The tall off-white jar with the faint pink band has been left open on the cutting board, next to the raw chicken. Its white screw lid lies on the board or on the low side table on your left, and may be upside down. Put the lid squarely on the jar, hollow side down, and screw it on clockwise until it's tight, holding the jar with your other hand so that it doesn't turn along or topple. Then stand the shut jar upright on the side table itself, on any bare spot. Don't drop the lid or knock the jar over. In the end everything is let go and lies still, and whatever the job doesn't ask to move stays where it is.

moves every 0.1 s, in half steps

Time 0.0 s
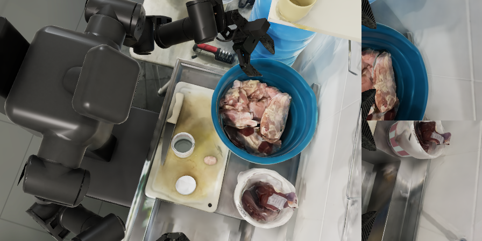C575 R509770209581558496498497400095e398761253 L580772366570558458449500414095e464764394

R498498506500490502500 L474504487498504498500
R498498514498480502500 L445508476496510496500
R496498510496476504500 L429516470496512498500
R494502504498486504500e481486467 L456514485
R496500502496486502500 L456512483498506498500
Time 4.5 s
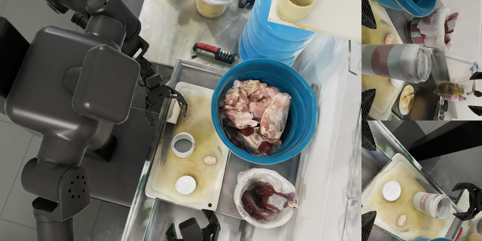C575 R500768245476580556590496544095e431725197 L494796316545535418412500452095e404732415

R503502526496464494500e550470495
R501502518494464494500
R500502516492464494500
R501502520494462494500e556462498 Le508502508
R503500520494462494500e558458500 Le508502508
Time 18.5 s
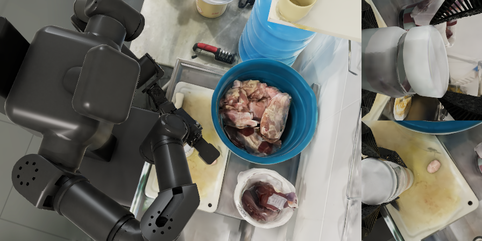C575 R500780301501600500428500431076e489670233 L505803294545534418412500452079e419751407

R498510500
R500508500
R500510500
R500500500
R500500500
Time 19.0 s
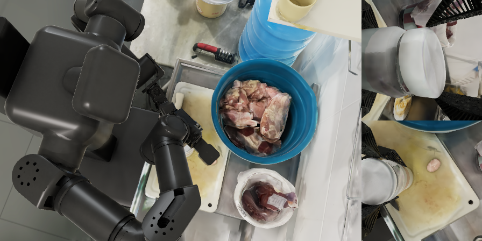C575 R499781301500600500427500431076e489672233 L505803294545534418412500452079e419751407

hold
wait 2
R500504500
R500506500
R500508500
R500508502
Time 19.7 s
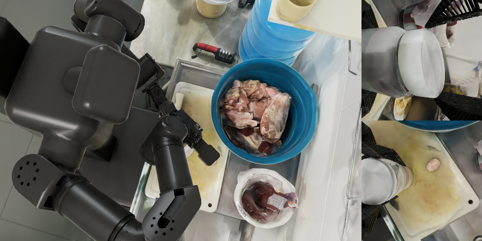C575 R500781301500600499427500431076e489672233 L505803294545534418412500452079e419751407

R500508504
R500508504
R500508504e504520496
R500510504e504524494
R500500500
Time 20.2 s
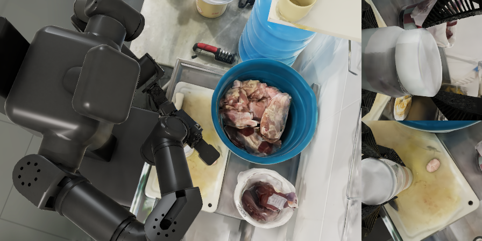C575 R500782301500600499428500431077e490674232 L505803294545534418412500452079e419751407

hold
hold
hold
hold
R500502500500516500490
R500502500500532500490
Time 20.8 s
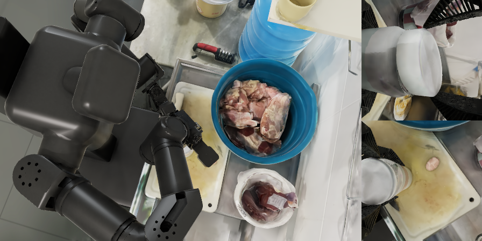C575 R500782300500600500422500437076e490677232 L505803294545534418412500452079e419751407

R500504502500538500490
R500504504500538502490
R500504506502538502490
R498504506504538502490
R498504506504534500490
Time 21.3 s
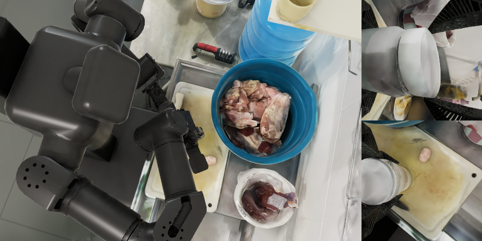C575 R499782300500600500406500466076e492688233 L505803294545534418412500452079e419751407

R498504506504532500490
R498504506502530500490e506532516
R498504506500530502490e511492524
R500500500500500500490
R500500500500500500490
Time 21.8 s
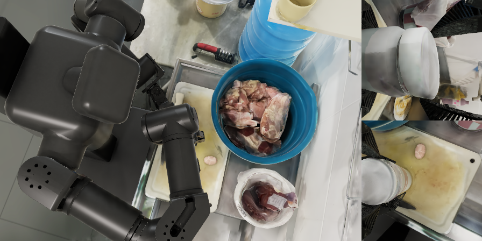C575 R499783301500600501401500483077e493691235 L505803294545534418412500452079e419751407

R498498496
hold
R500500500498508500490
R500502500498516502490
R500504500498522502490
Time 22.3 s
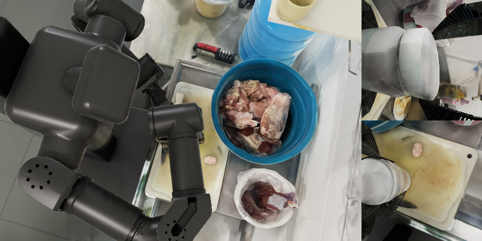C575 R499782300500600500401500490076e493693236 L505803294545534418412500452079e419751407

R500504500500524500490e504486510
R502504500500528500490e504470508
R502502500498530502490
R504502496496530504490
R504502496498530500490
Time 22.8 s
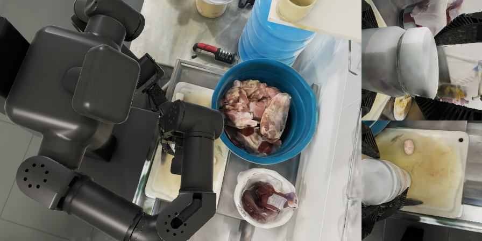C575 R499782300499600500402499517076e494687237 L505803294545534418412500452079e419751407

R504500494498532494490e496446500
R506500494498532492490e494448496
R506500490498530492490
R506500492500530496490
R506500492500532498490
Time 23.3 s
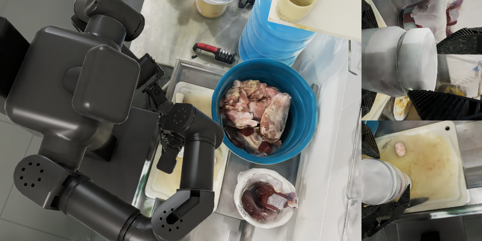C575 R499783300503600500409502542076e492679236 L505803294545534418412500452079e419751407

R506504492500534498490
R506506492498534498490
R506506492498534498490e493518478
R506508492500536498490e491526472
R504508496502540500490
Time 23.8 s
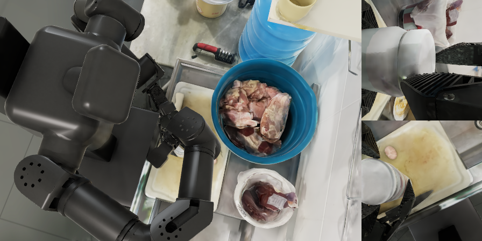C575 R499783300503600500429502570076e490681231 L505803294545534418412500452078e419751407

R504506494502540500490
R502504492500540500490
R502504492500542500490
R502502492500542500490e485524470
R500504492500540500490e485528470
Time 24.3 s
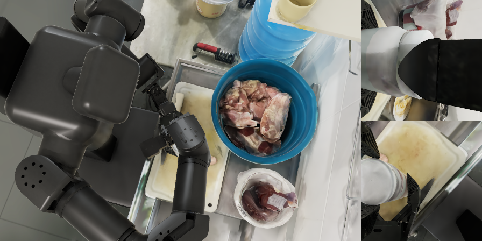C575 R499783301503600501459501591076e487685225 L505803294545534418412500452078e419751407

R500506494500540500490
R500506494502540502490
R500504494504538502490
R500504494502540502490
R500504494500540502490
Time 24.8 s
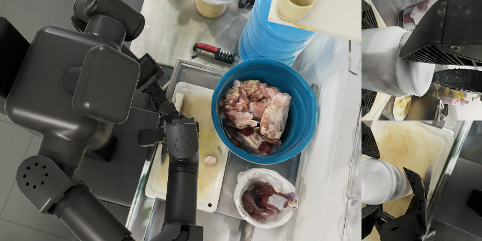C575 R499784301502600502493498600076e484690220 L505803294545534418412500452078e419751407

R498504494498540502490
R496504496496540502490e496532494
R496504496496540500490e498536498
R496506498498542502490
R496506498500540502490
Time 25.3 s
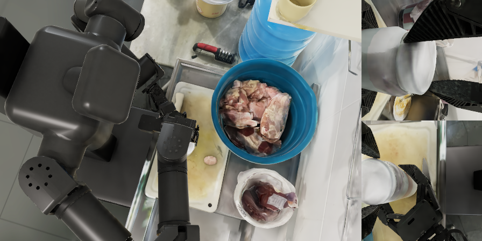C575 R499784301503600500526499596076e483695219 L505803294545534418412500452078e419751407

R496504498502538500490
R494502500502540500490
R494502498496538504490
R492504500494536506490
R492506502496536504490
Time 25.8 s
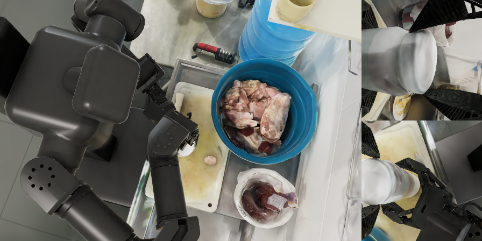C575 R499783301502600498561500579076e485700222 L505803294545534417412500452078e419751407

R492508500504534498490
R492506500508530496490
R492504500502530500490
R500500500500500500490
R500500500500500500490
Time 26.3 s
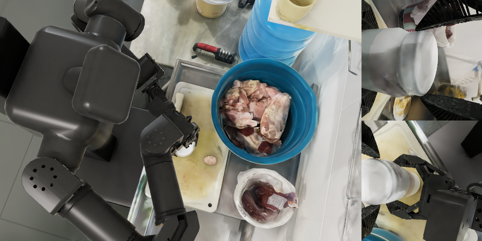C575 R499783301504600500574497567077e485704223 L505803294545534418412500452078e419751407

R502498494500508500490
hold
hold
R498500500500508506490
R498502500500518512490
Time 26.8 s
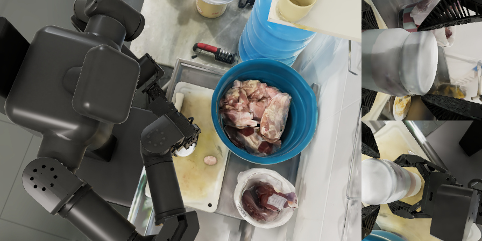C575 R499783300502600500579498561076e485704223 L505803294545534417412500452077e419751407

R498506500502520506490
R496508502504520496490
R500500500500500500490
R500500500500500500490
hold
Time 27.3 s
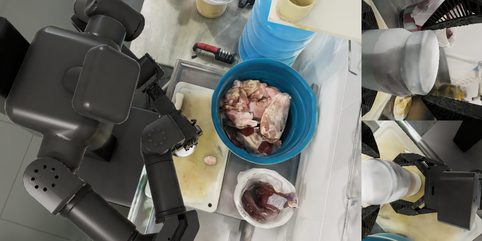C575 R500783300502600501584498555077e485706224 L505803294545534418412500452076e419751407

hold
hold
hold
R500502500500500500519
R500502500500500500519
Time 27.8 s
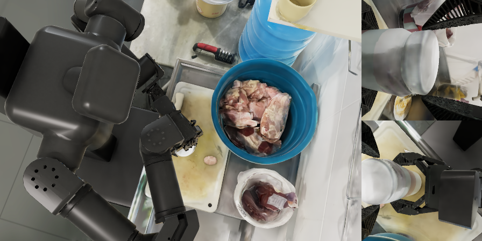C575 R500783300503600501584497553083e485706224 L505803294545534418412500452076e419751407

R500500500500500500516
R500498500500500500508
hold
hold
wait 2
R504474488500498500500
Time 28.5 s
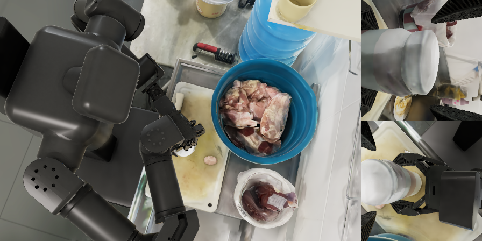C575 R500783300502600501585497553095e485706224 L505803294545534418412500452076e419751407

R505448476500494500500
R515438462500494498500 L499472524500496500490
R517444452500494498500 L497446548500490500490
R516456444500494500500 L496442562500486500490
R516464440500494500500 L492456564498484500490
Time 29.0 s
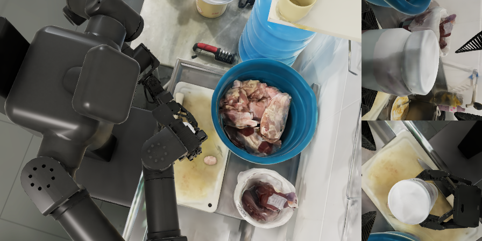C575 R501771289501600501580499561095e477698212 L505795304552534421416500445076e413743412

R515476454500496500500 L493472548500488500490
R517482450498496500500 L491482550500486500490
R514484442498492500500 L494482562498482498490
R516484442 L492488562500482500490
R516486442500496500500e451474463 L492494564500482502490
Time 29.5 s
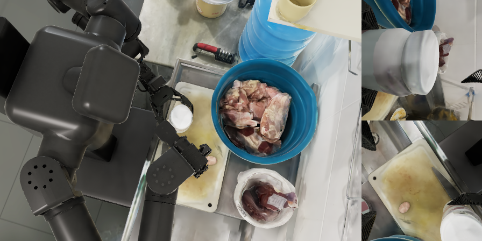C575 R504766277500600501575499566095e466694202 L504791318563534430425501434076e404731415

R514488440500492502500e449476465 L494492568498478500490
R518488435498494500500 L492496568500478500490
R511494460 L490500568500478500490
R504498484 L492498572500478500490
L492502572500478502490
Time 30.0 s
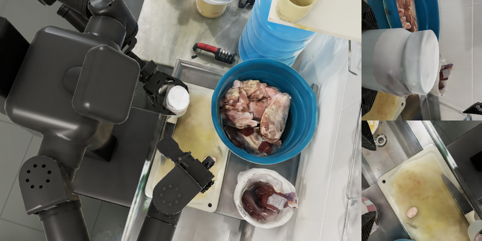C575 R506765268500600500572500569095e459691197 L503789336576533443440501420076e397720415

L492500572500478500490
L492500574500478500490e490464508
L492500574500478500490e496466512
Re502486500 L490500570500480500490
Re502484502 L490500570498478500490
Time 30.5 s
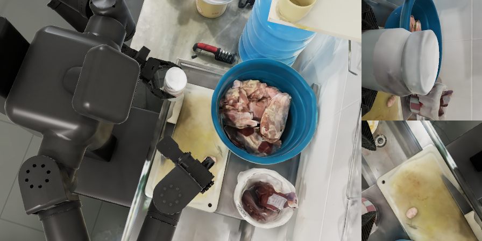C575 R506765268500600500572500569095e459690197 L501789353585532457455501411076e394712415

L492500572500476500490
L494500572500476500490e500478508
L494498574500478500490e504480516
L492498566500482500490
L492498570500478498490
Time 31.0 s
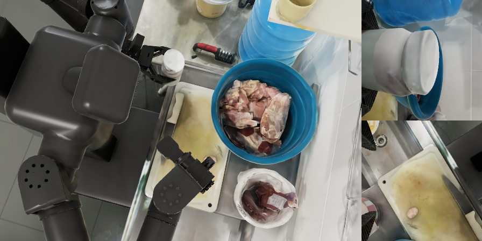C575 R506765268500600500572500569095e459689197 L500789371591532475474501404076e392707415

L492498574500476498490
L492500572500478500490e506488512
L494500572500478500490e511490520
L492500566498480498490
L492500566500480498490
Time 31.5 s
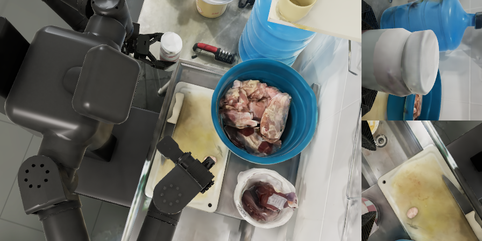C575 R506765268500600500572500569095e459689197 L498789391595531496496500400076e392705415

L492504570500478500490
Re502488502 L492504574500478500490e506500510
Re502488502 L492506568500480498490e510502516
L490514560500484498490
L488520562500482498490
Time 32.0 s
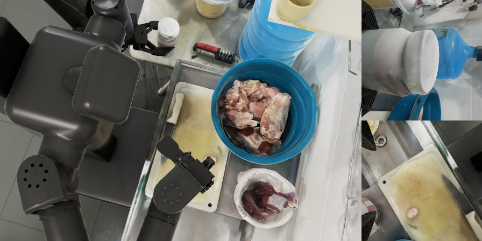C575 R506765268500600500572500569095e459688197 L495792409594531514514500401076e392705416

L490518558500484498490
L490524556500486498490e510520508
L488530558500486498490e514526510
L487534550500488500490
L487538546500488500490
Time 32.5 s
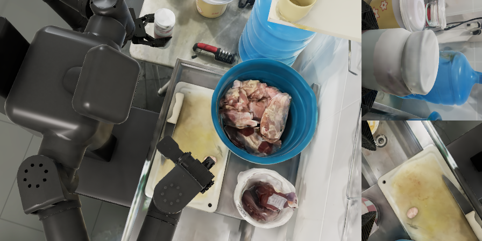C575 R506765268500600500572500569095e459687197 L491799424592531526527501404076e394711416

L487542546498488498490
L487542544498490498490
L487546540500492498490
L487552540500492498490e522550497
L489552536500492500490e524548499
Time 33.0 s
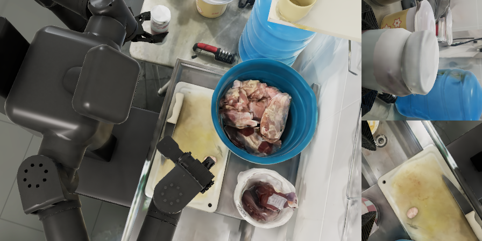C575 R506765268500600500572500569095e459687197 L486810435589530534535500406076e396720414

L497556528500494500490
L499558526
L499554522500496498490
L502532512
L504526506
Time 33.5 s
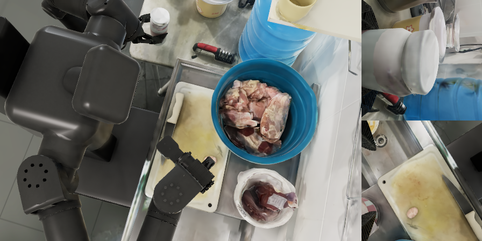C575 R506765268500600500572500569095e459687197 L484822441588531537539501408076e400732411

L504528508500498498490e524530499
L502530508e526532499
L508524502
L506518502
L504512502
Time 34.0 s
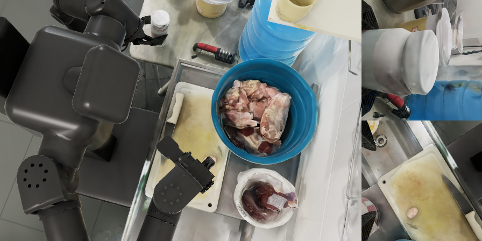C575 R506765268500600500572500569095e459687197 L484829443587531538539501408076e405738409

L502510502
L504510502
L504510502
L504508502e516512506
L504508502500498498490e516510508
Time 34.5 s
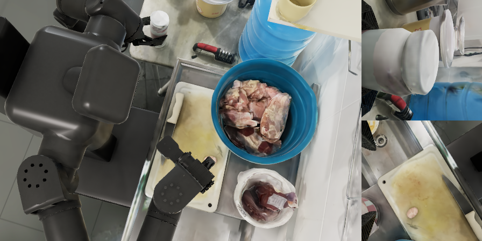C575 R506765268500600500572500569095e459687197 L484832444587530538540500408076e407741408

L508506498
Re502490502 L506500498
Re502490502 L504496502
L504496502
L504498502
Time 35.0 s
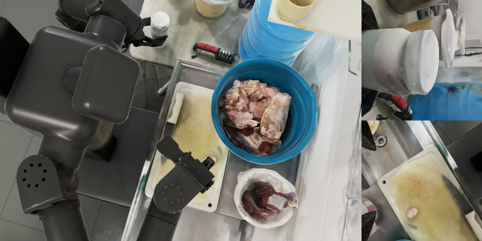C575 R506765268500600500572500569095e459686198 L484832444587530538540500408076e408742408

L504498502
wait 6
L500504500
L500508500
L500512500
L498512498
